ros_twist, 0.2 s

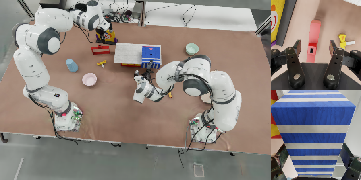R 410 -95 152, 97 -25 0, 0 -1 100, 85. L 588 320 178, 5 -2 -100, -95 -32 -4, 55. Camera -292 -4 1190, 40 2 -92, 8 -100 2

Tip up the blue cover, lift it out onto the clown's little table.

right_twist: {linear: {x: 0.000, y: 0.000, z: 0.000}, angular: {x: 0.00, y: 0.00, z: 0.00}}
right_gripper: {position: 0.085}
left_twist: {linear: {x: -0.013, y: -0.110, z: 0.074}, angular: {x: -0.10, y: 0.02, z: 0.38}}
left_gripper: {position: 0.055}
